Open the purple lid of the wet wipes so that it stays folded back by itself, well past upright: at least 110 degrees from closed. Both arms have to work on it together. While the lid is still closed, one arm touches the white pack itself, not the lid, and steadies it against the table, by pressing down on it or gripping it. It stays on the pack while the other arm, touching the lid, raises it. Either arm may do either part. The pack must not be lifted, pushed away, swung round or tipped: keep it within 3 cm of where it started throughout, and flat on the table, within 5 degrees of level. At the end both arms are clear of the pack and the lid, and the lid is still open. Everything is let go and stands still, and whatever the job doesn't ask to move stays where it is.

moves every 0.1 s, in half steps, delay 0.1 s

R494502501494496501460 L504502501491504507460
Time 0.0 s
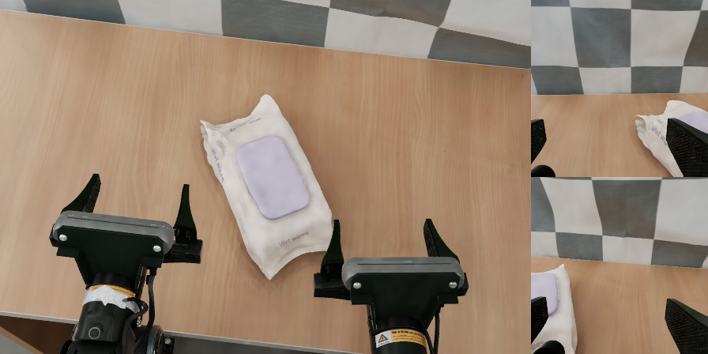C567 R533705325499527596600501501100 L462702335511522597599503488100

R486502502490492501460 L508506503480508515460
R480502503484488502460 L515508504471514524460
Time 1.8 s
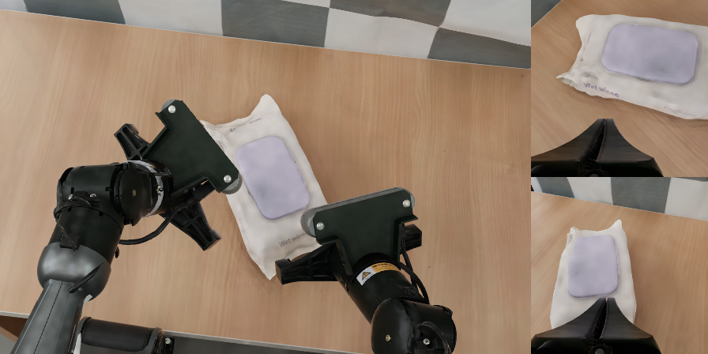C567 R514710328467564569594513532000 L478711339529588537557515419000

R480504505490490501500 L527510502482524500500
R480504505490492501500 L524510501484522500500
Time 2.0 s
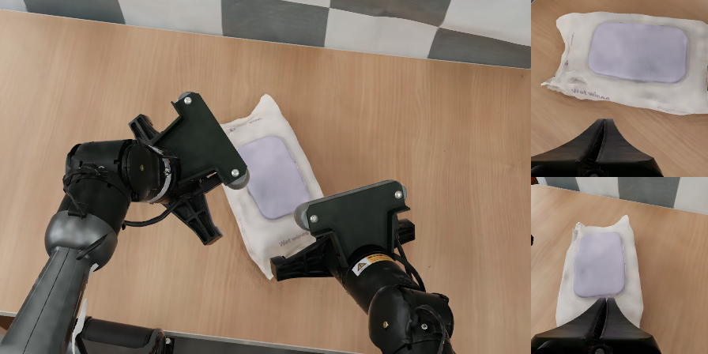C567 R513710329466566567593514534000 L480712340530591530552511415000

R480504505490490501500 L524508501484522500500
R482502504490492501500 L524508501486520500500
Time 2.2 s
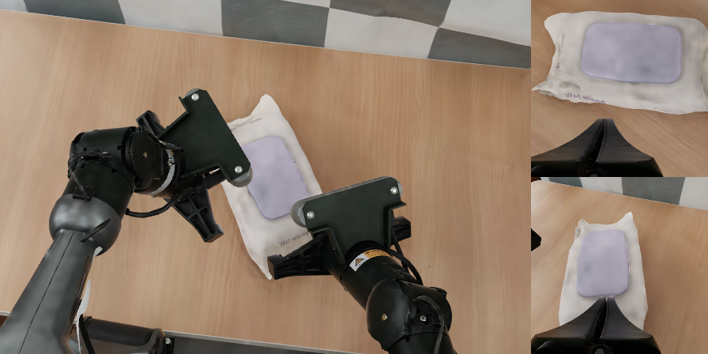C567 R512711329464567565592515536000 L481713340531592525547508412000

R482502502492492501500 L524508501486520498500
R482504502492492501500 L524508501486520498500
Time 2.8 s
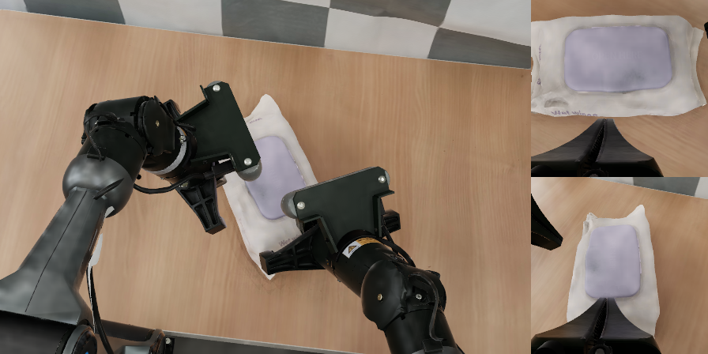C567 R509712330461570560591517538000 L484715341533593514536501407000

R496498501 L510498497
R496498501 L508498497
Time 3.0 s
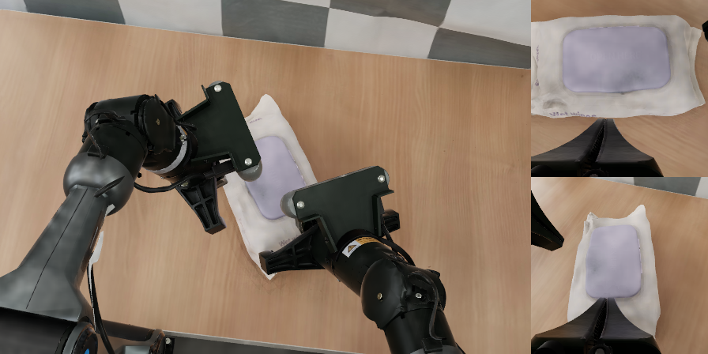C567 R509712330461570560591518538000 L484715341533593514535501407000

R496498501 L508500499
R496498501 L508498497
L508498497
L508500497
R496498501 L508500497
L508498499
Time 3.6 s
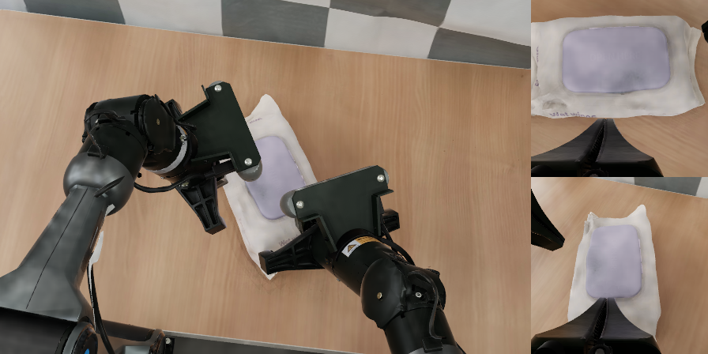C567 R509712330461571559591518539000 L484715341533593514535501406000

L508498497
L508500497
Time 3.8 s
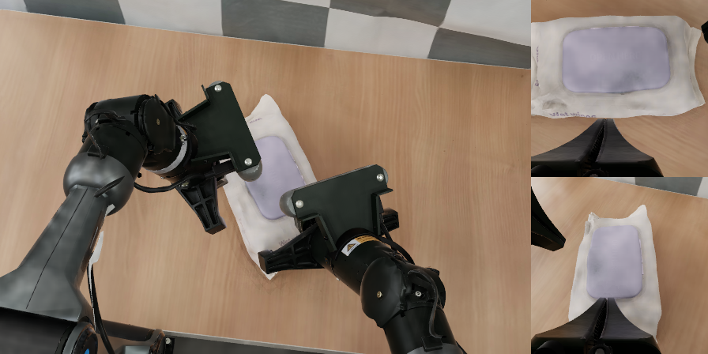C567 R509711330461571559590518539000 L484715341533593514535501406000

L508500499
L508498497
L508498497
L508500497
L508500499
L508498497
L508498497
L508500499
L508500497
L508498497
L508498497
L508500499
R496516501 L508500499
R494532499 L508498497
R495544497 L508498497
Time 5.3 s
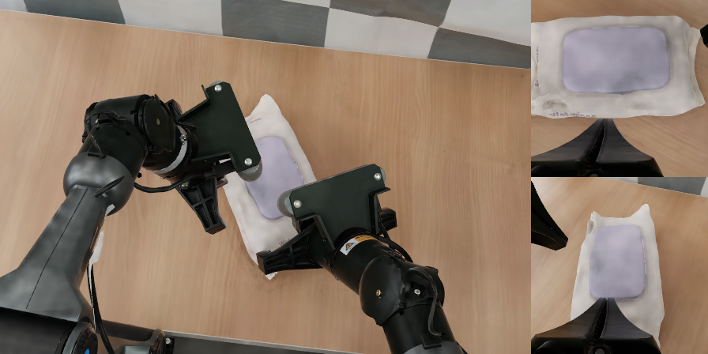C567 R508713330460571558590518540000 L484715341533593514535501406000

R501538496 L508500497
R504534497 L508500497
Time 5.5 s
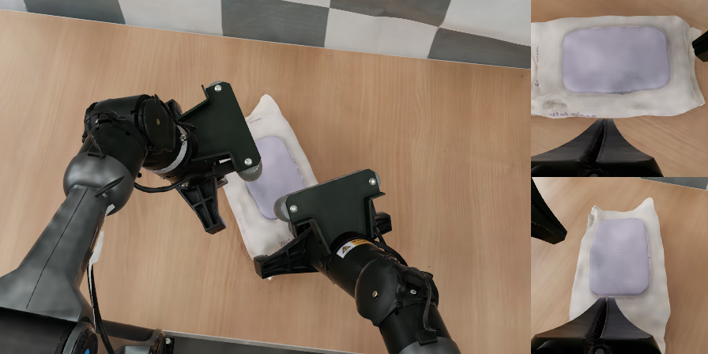C567 R507716329459571558590519540000 L484715341533593514535501406000

R506530499 L508498499
R506532499 L508498497
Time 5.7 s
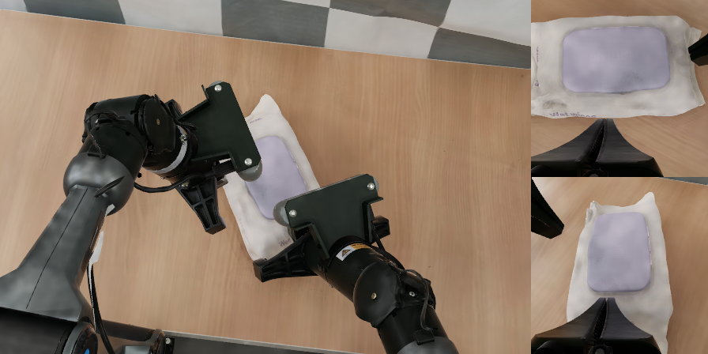C567 R507718329459571558590519540000 L484715341533593514535501406000

R508532499 L508500497
R508532497 L508500497
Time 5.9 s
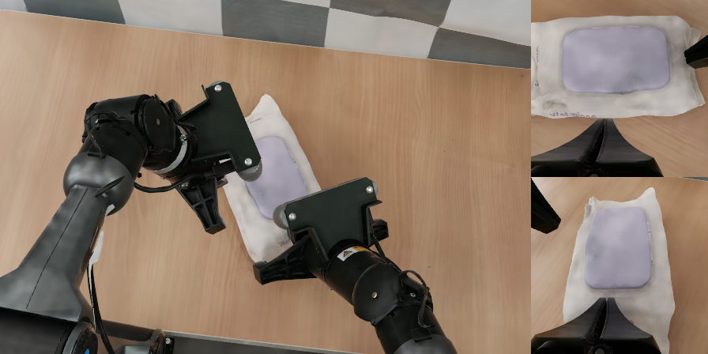C567 R507720329459571558590519540000 L484715341533593514535501406000

R508532497 L508498499
R510532497 L508500497
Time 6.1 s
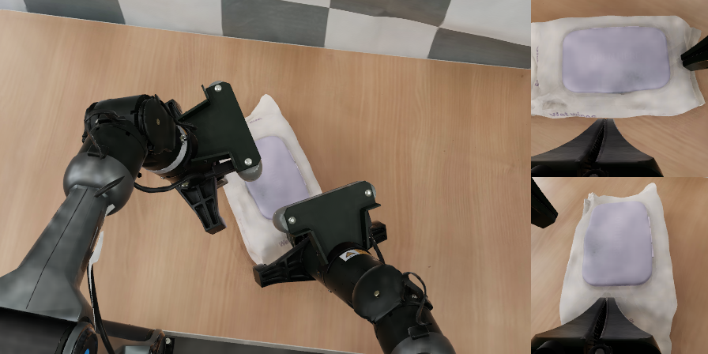C567 R507721329459569559589519541000 L484715341533593514535501406000

R511530494 L508500497
R511528488495504495500 L508498497
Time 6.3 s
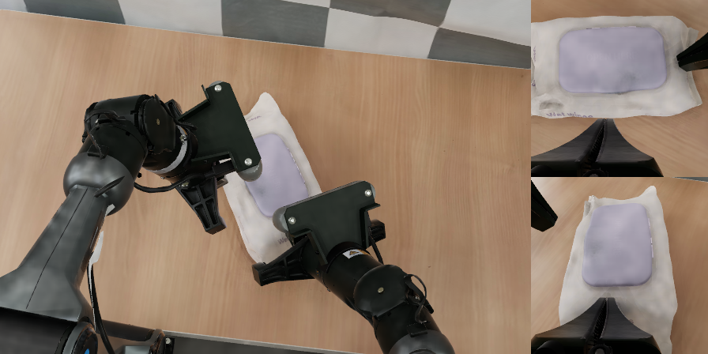C567 R506722330458568560589519541000 L484715341533593514535501406000

R512528486493504495500 L508498497
R514528486493504495500 L508500499
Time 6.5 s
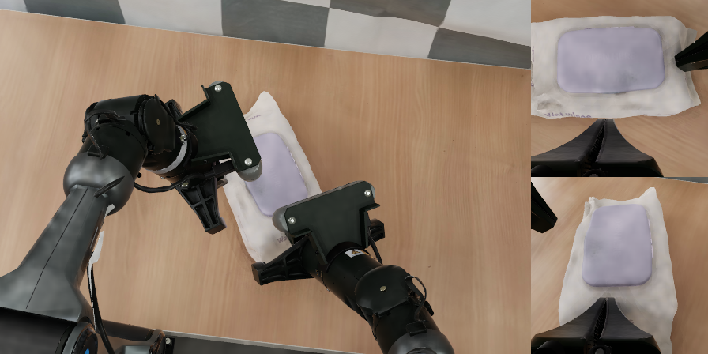C567 R506722330458568561589519541000 L484715341533593514535501406000

R514528486493502495500 L508500497
R514530484493502495500 L508498497
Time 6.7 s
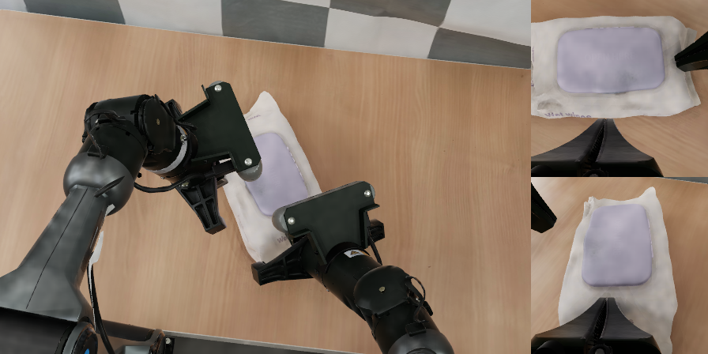C567 R506722330458568561589519541000 L484715341533593514535501406000

R514530484493502495500 L508500497
R514530484493502495500 L508500499
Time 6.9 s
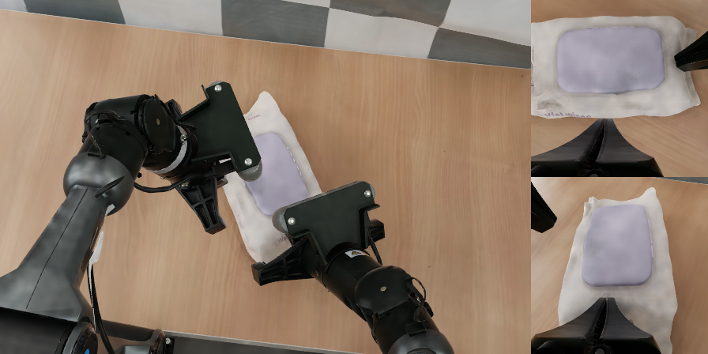C567 R506722330458567561589519541000 L484715341533593514535501406000

R514532484491502493500 L508500497
R514532484491504493500 L508498497
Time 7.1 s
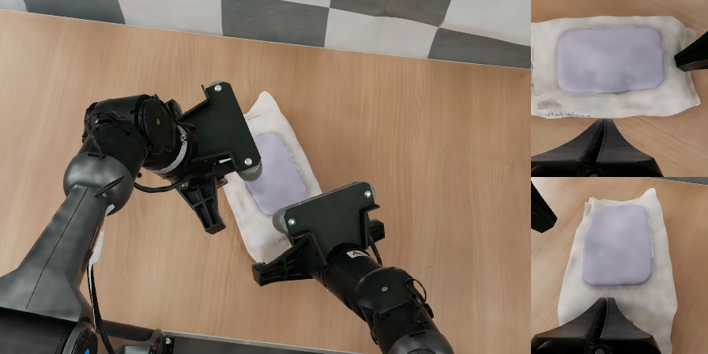C567 R506722330458567561589518541000 L484715341533593514535501406000

R514532484491504495500 L508498499
R516532484491504495500 L508500497
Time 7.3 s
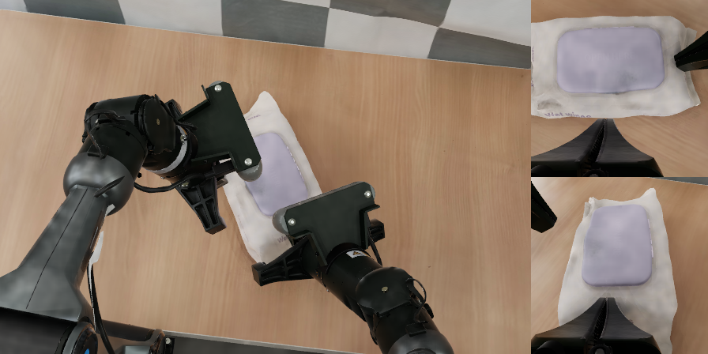C567 R506722330458567561589518541000 L484715341533593514535501406000

R514532484491502493500 L508500497
R514532482491504493500 L508498499
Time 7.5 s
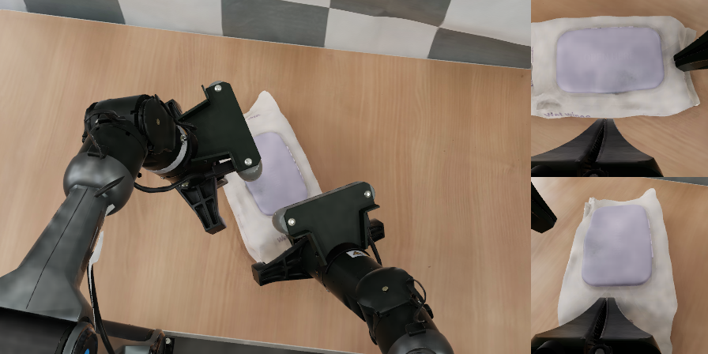C567 R506722331458567561589518541000 L484715341533593514535501406000

R514532482491504493500 L508500497
R516532484491504495500 L508498497
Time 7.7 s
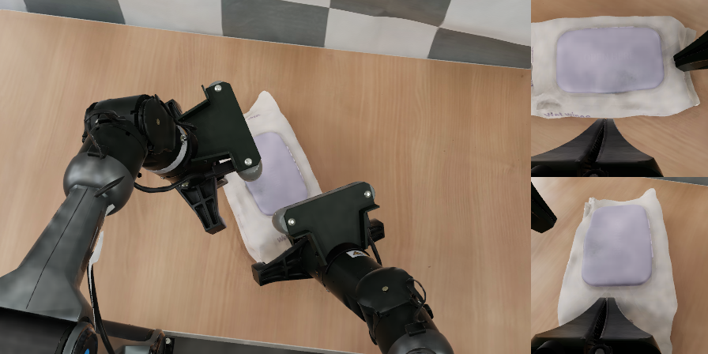C567 R506722331458567562589518541000 L484715341533593514535501406000

R516532482491504495500 L508498499
R516534482491502493500 L508500499
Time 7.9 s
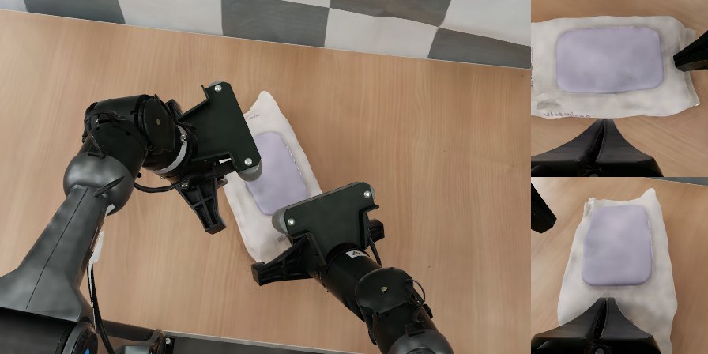C567 R506722331458567562589518541000 L484715341533593514535501406000

R516534482489502493500 L508500497
R515534480489502493500 L508498497
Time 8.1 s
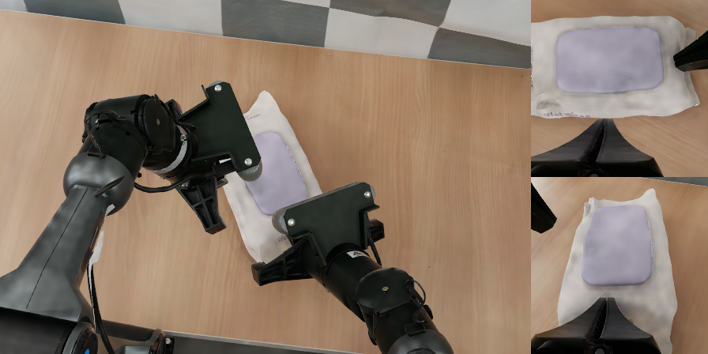C567 R506722331458567562589518541000 L484715341533593514535501406000

R515534480491502495500 L508498497
R514534482491504495500 L508500499
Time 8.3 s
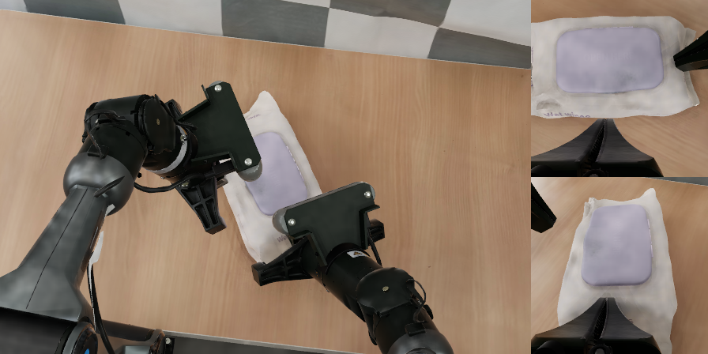C567 R506722331458567561589518541000 L484715341533593514535501406000

R514534482491502493500 L508500497
R516534482489504493500 L508500497
